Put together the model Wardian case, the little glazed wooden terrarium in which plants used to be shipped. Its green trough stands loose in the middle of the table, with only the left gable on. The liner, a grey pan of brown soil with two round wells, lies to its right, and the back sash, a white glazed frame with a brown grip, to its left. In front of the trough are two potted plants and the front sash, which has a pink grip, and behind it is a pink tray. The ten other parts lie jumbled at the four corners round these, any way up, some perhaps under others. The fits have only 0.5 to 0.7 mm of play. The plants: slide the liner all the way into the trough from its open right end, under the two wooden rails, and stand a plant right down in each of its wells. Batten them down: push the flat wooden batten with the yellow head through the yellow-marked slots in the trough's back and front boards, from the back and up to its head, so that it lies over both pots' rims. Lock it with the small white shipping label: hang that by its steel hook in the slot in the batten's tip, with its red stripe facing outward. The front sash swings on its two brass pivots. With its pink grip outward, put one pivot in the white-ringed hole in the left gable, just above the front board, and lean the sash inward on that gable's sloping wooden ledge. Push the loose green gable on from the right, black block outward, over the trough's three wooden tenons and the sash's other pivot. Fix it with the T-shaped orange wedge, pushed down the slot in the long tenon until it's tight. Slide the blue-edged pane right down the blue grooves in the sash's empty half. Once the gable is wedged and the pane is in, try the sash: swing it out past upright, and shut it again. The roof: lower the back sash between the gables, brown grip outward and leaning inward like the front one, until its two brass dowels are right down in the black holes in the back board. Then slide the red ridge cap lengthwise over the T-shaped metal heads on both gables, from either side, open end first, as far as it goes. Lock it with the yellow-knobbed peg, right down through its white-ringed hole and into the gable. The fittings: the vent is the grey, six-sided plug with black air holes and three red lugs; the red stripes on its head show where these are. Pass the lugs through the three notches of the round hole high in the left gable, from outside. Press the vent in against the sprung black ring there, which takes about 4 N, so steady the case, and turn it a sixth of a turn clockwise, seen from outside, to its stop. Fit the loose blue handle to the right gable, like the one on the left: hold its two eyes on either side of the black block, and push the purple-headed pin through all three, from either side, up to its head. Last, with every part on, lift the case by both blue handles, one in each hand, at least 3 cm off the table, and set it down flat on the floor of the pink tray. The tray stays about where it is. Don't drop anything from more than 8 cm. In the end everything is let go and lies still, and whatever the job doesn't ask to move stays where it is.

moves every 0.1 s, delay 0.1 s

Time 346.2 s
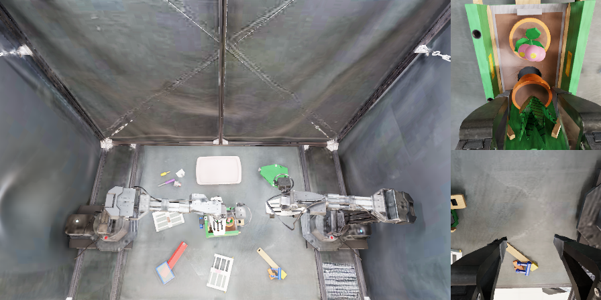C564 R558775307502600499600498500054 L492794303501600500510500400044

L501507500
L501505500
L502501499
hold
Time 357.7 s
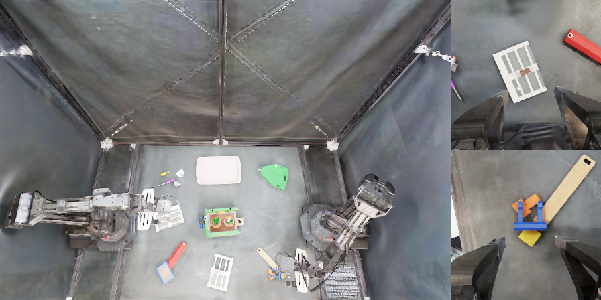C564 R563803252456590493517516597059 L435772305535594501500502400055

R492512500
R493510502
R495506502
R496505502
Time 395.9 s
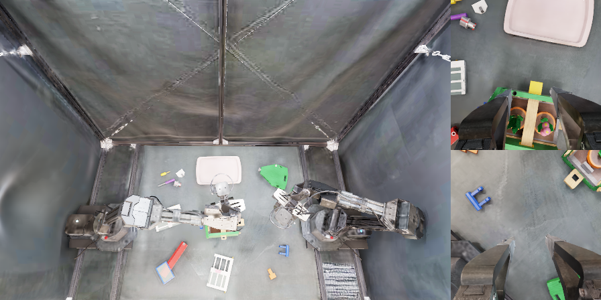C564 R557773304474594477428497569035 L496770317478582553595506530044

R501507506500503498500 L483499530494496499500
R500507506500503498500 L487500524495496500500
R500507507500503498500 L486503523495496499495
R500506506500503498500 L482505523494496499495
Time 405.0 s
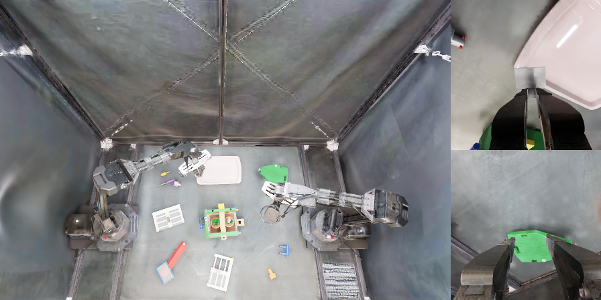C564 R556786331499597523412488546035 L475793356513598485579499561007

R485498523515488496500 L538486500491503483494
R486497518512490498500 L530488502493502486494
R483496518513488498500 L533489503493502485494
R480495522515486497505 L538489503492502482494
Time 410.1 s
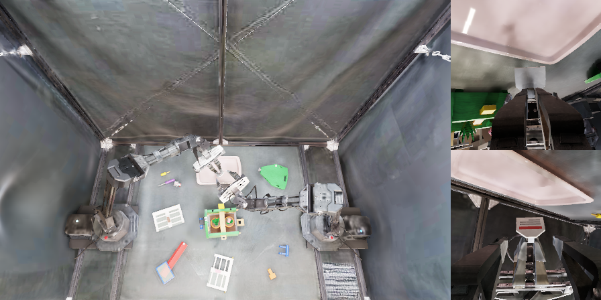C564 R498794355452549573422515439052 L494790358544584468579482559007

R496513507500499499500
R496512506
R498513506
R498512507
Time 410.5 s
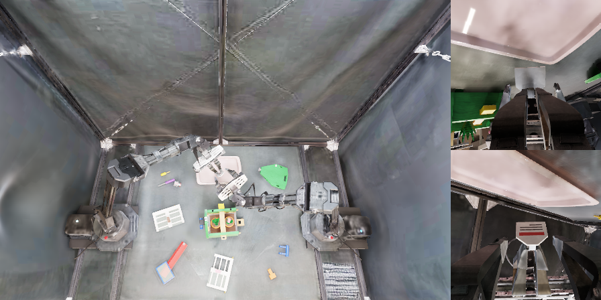C564 R497795358452549573423515438052 L494790358544584468579482559007

R497513506
R498511503
R499509501
R501509500
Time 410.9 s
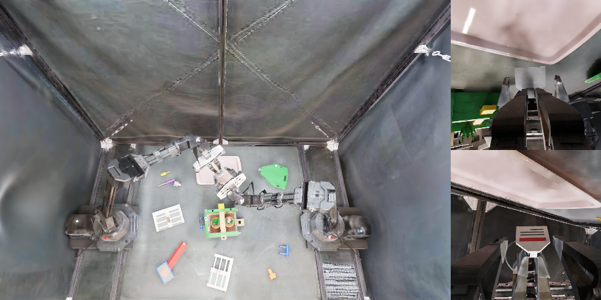C564 R496796359452549573423516438052 L494790358544584468579482559007

R501508500
R501508500
R501508500
R502507500
R501504500
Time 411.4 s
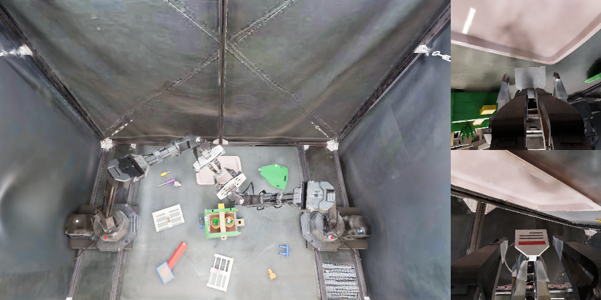C564 R496798359452550572423516438052 L494790358544584468579482559007

R501502500
hold
hold
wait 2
R500501500501500499460
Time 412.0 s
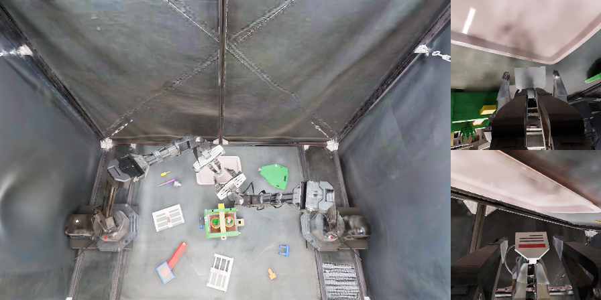C564 R496798359452550572423516438052 L494790358544584468579482559007

R500500500500500500460
R500500500500500500461
R500500500500500500466
R501500500500501500466
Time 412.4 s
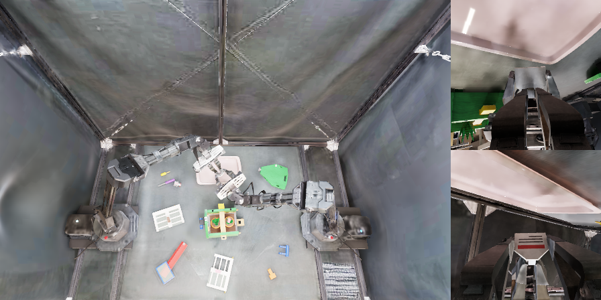C564 R496798359452550572423516438036 L495790358544584468579481559007

R500500500500500500466
R500500500
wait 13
L500500500500501500516
L500500501500500500516
L500500500500500500512
hold
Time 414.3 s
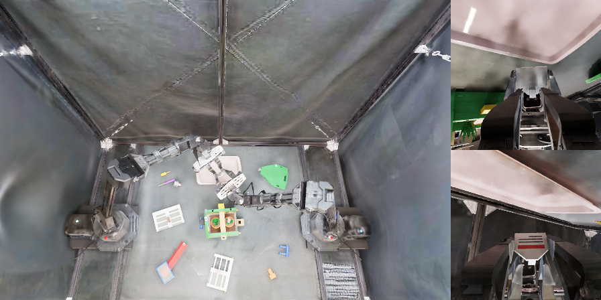C564 R496798359452550572423516438036 L494790358543584468579482559020

hold
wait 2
L496491504
L492484507
L487475503501502501500
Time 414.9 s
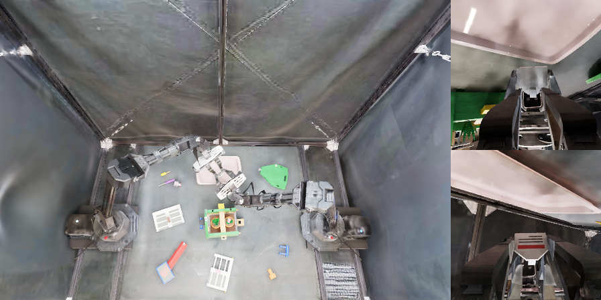C564 R496798359452550572423516438036 L494790358543584467579482558021

L485470499502502501500
L484472486503504502500
L483477474504506504500
L486486474503505505500
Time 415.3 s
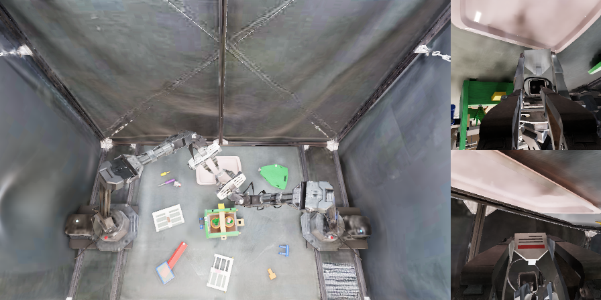C564 R496798359452550572423516438036 L489781356540586468582482555021

L487489467503507505500
L484491464503508506500
L482492464503507506500
L479492464504507506500
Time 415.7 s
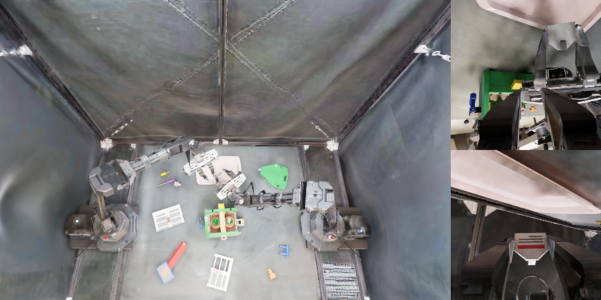C564 R496798359452550572423516438036 L484776346532589469587485547021

L477494464504508506500
L476494464505508506500
R499490501501501500490 L473495465505508507500
R497480501 L471496466505508507500
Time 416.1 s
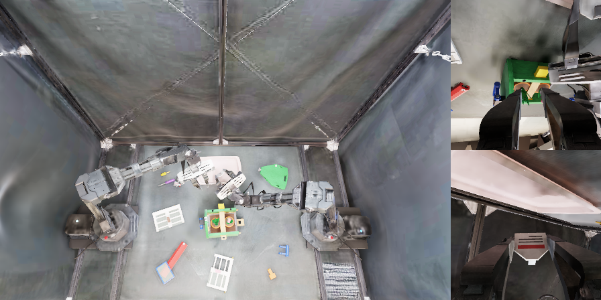C564 R496799359453550572423516438036 L477773333524593472592488538021

R495471503502502501490 L470498468506508507500
R491459501502503504490 L468500469506509507500
R491454500501504505490 L466501471506509507500
R490451498501504505490 L465502472506508507500
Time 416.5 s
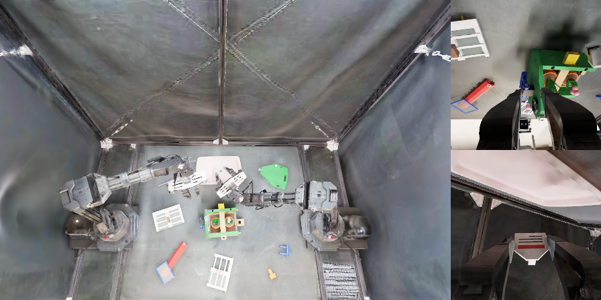C564 R496792361456550574421518441036 L468770322516596477596491527021

R489449491499505506490 L464503475507508507500
R489450485496507507490 L463505477508509507500
R488449481495508508490 L462506478508509507500
R491463486496505507490 L474506486505506505500
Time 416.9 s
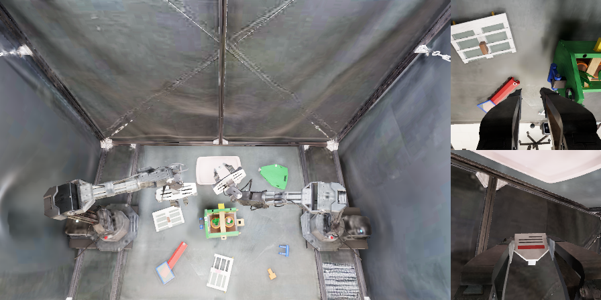C564 R494777358461551577415512449036 L455769312507599485599495515021

R491469481494505507490 L473507489506506505500
R492471475492506506490 L467509489507506506500
R490467469491507507490 L461509487509508506500
R490472461489507507490 L464510489508508505500
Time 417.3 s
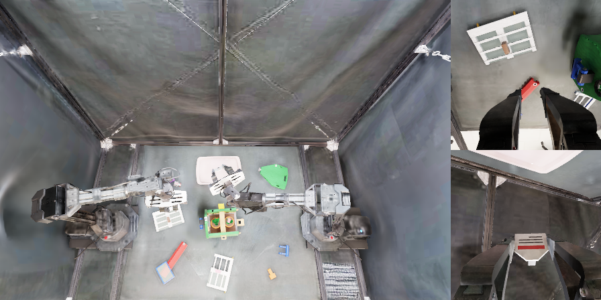C564 R493770352465556575410503456036 L445769307504600493600497507021

R490477457487507507490 L467511493508507505500
R491480461488506506490 L475511496506505505500
R493485460488505504490 L485509498504503504500
R494490457487505503490 L493508500502501504500
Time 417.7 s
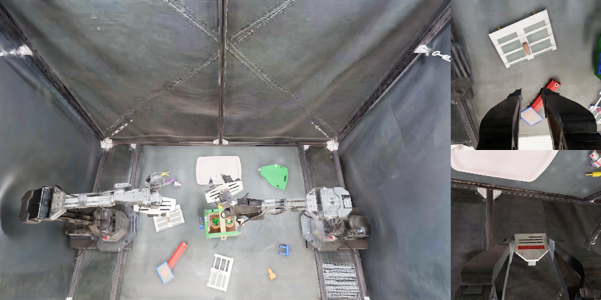C564 R492765340469565569407492465035 L436770304502600500600498499021

R494494455487505502490 L497507501501500504500
R494499453487504501490 L497507501500500504500
R496502453488504501490 L498507501500500504500
R497504452487504500490 L498507501500500504500
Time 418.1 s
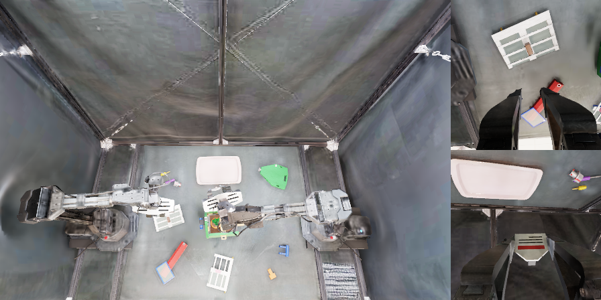C564 R492765326473575560405487473035 L436770304502600500600498499021

R496502465491503500490 L498506500500500503500
R498503465492503500490 L499504500
R499505461491503499490 L499502500
R499506454489503499490
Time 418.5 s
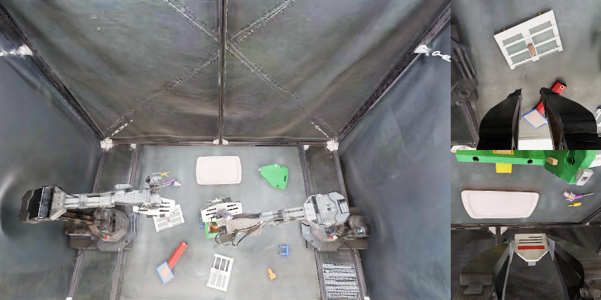C564 R492767316477581554403487479035 L435772304499600500600501499021

R498503465492501500490
R500505466493501499490
R501508462492502498490
R502508461491502498490
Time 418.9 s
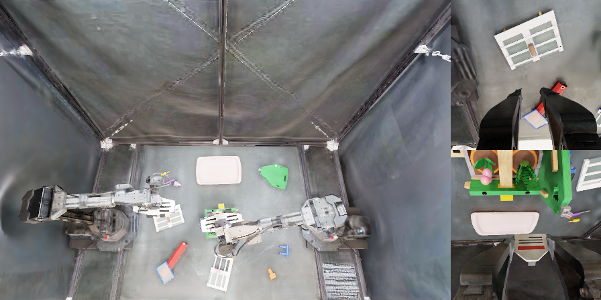C564 R494770303482587545402488484035 L435772304499600500600501499021

R503511458491502498490
R504514458491502497490
R505516457491501497490
R506520459492501497490
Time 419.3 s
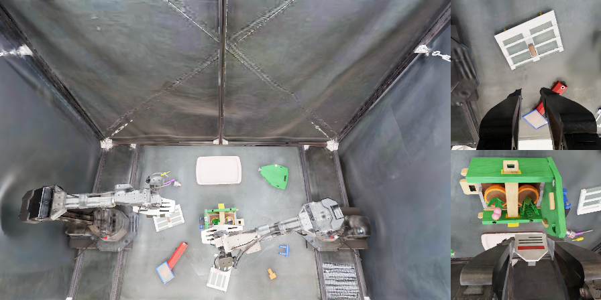C564 R496775291487592537401491488035 L435772304499600500600501499021

R507524462492501497490
R508528464493501496490
R506521474495500497490
R506525481496500498490
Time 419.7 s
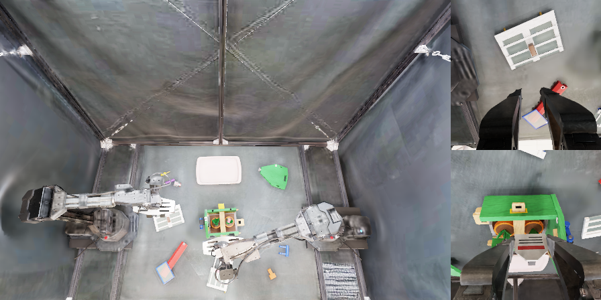C564 R498782282492595531401494491035 L435772304499600500600501499021

R508531486496500498490
R508535487496500498490
R505525489497500499490
R504520495
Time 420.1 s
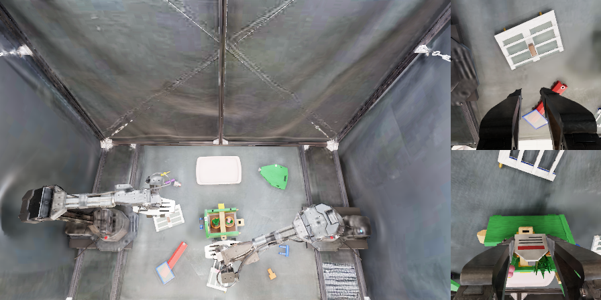C564 R501792279495596527400497492035 L435772304499600500600501499021

R502518500
R502517502
R501513502
R500510505
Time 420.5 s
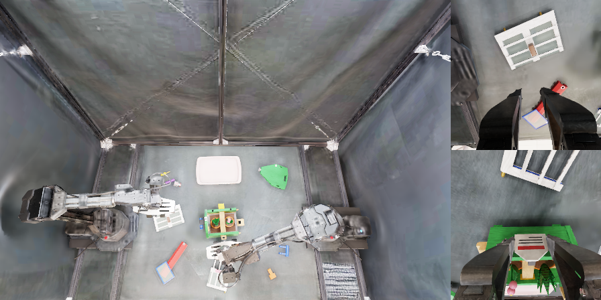C564 R502798279495596526400497491035 L435772304499600500600501499021

R500508506
R499507506
R498506506
R499507505
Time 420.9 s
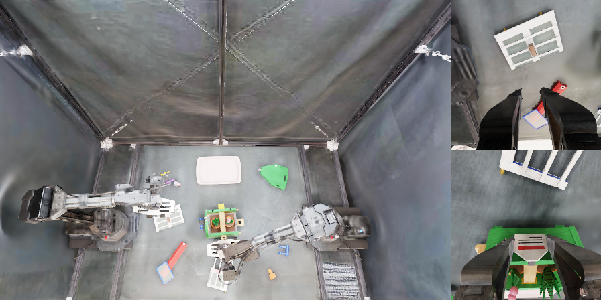C564 R502800281495596526400497492035 L435772304499600500600501499021

R499507505
R499505503
R499503502
hold
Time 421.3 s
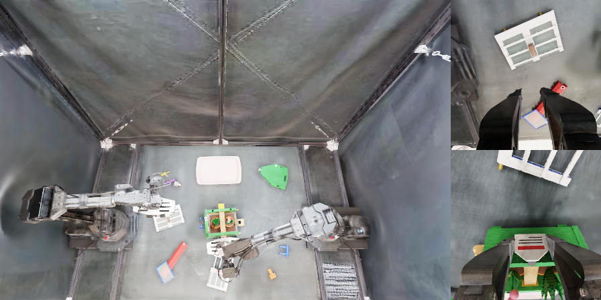C564 R502802283495596526400496493035 L435772304499600500600501499021

hold
R499501499
R499501499
R499501499
hold
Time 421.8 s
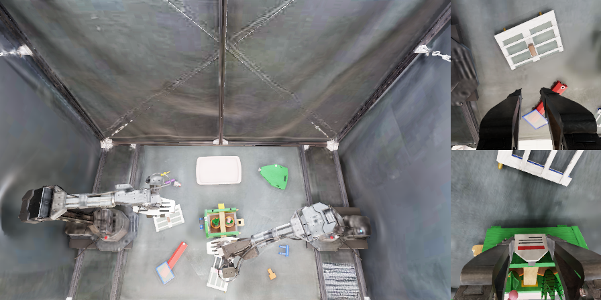C564 R502802283495596526400497492035 L435772304499600500600501499021

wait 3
R498502499
R497504499
R498505499
R498505500
R498502499
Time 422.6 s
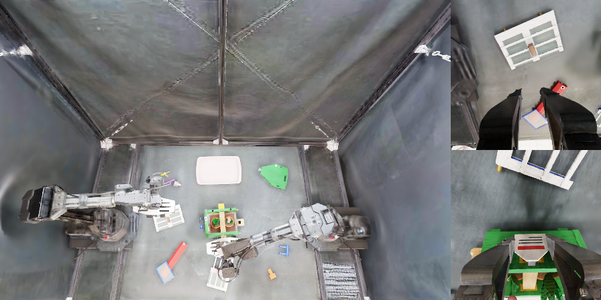C564 R501804283495596526400497491035 L435772304499600500600501499021

R499502499
R499501499
hold
hold
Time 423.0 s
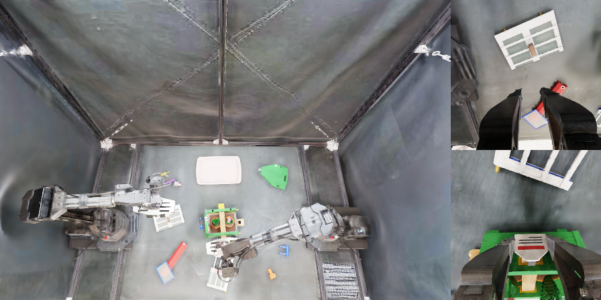C564 R501804283495596526400497491035 L435772304499600500600501499021

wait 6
R500502499
R501505499500500499490
R500505498
R500504499
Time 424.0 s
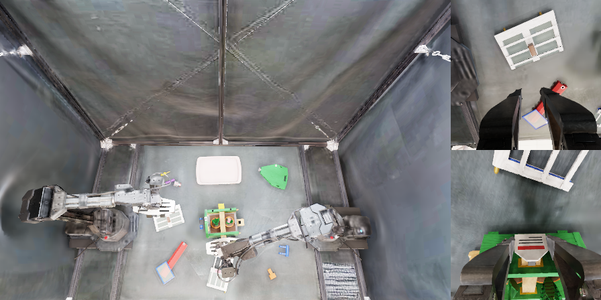C564 R501805283495596526400497492035 L435772304499600500600501499021

R500501498
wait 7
R500500499500499500514
R500500499499499500513
R500500499499499500511
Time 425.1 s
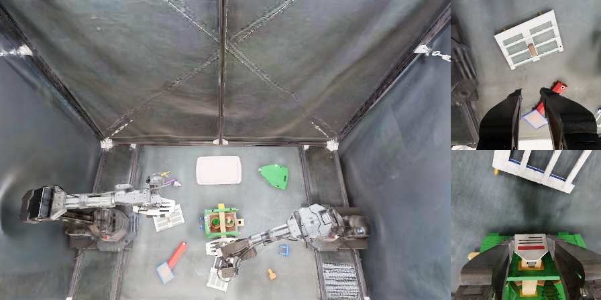C564 R501806283495597526400497492046 L435772304499600500600501499021

hold
hold
hold
hold
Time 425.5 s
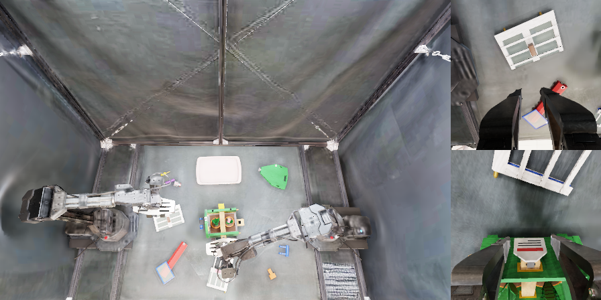C564 R501806282495597525400497491047 L435772304499600500600501499021

R501491498
R501481496
R499474493
R496468490500498502500
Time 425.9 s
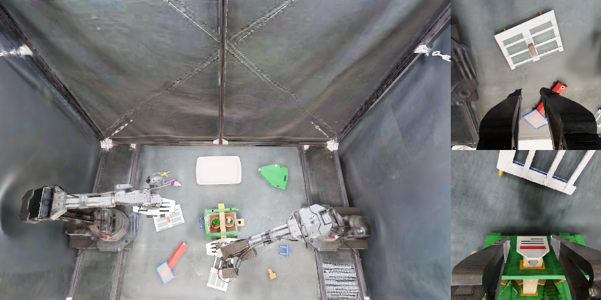C564 R502803282497597526400499491047 L435772304499600500600501499021

R495470490499496501500
R495472489498494500500
R495475488497492500500
R495477488497491500500
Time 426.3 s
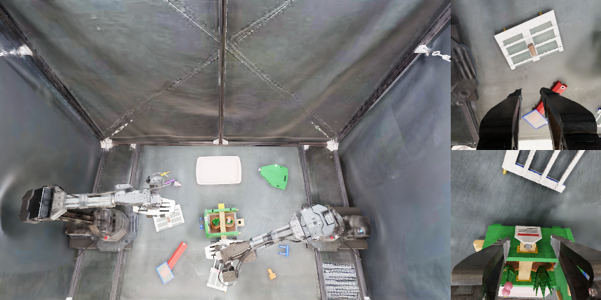C564 R501797279497597525401501485047 L435772304499600500600501499021

R495479485497488499495
R495480484496486498495
R494481483495483498494
R494485482495481497500
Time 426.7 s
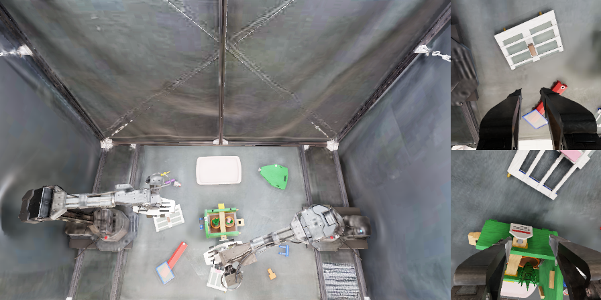C564 R500791274496598520406504466041 L435772304499600500600501499021

R494489481495480497495
R495492480495480497500
R495496481496480497495
R495499482496480496500
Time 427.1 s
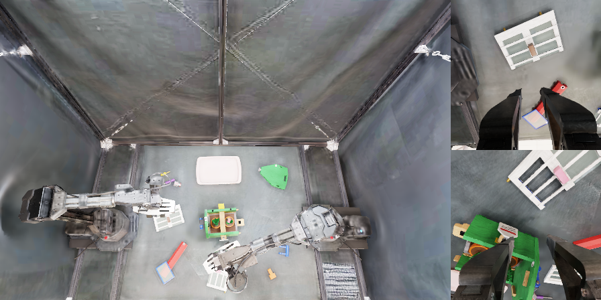C564 R498788268495599514418504443036 L435772304499600500600501499021

R496501482496480496495
R496503483495480496500
R496505483495480497495
R496506482495479498500
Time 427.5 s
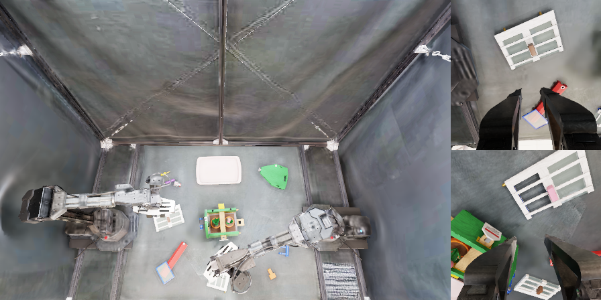C564 R497788263497600508436504423030 L435772304499600500600501499021

R496509482495479498500
R495510482495479498500
R495513483496481499500
R496515486496484499500
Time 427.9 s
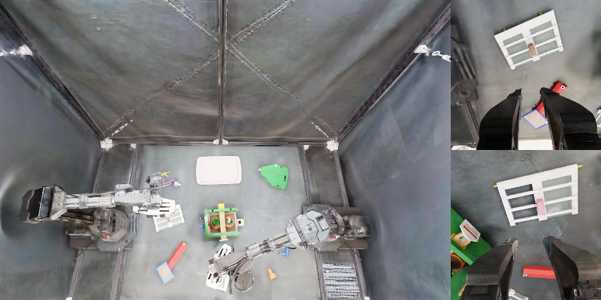C564 R496791258498600503456501410028 L435772304499600500600501499021

R497514488497487499500
R498513491498491499500
R499511494498495500500
R499510496499497500500
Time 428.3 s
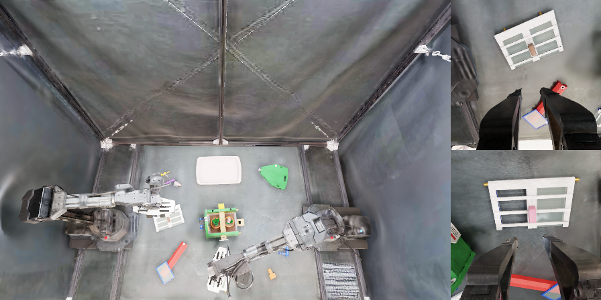C564 R495795255498600499470499405028 L435772304499600500600501499021

R501511497
R502513499500498499500
R503513498499497499500
R502510498
